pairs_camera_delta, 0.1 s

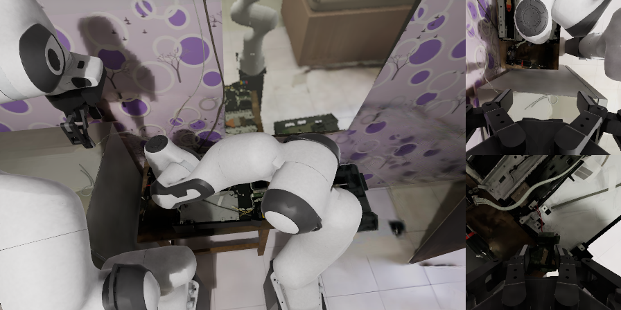R -214 149 1059, 2 56 83, 77 52 -37, 34. L -339 -60 668, 3 56 83, 10 82 -56, 85. Camera 1135, -3 -57 -82

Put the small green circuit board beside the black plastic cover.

R: position x=-81 y=-4 z=+59 rotation rx=-0.1 ry=+7.4 rz=+9.5 grip=-34 | L: position x=+0 y=+0 z=+0
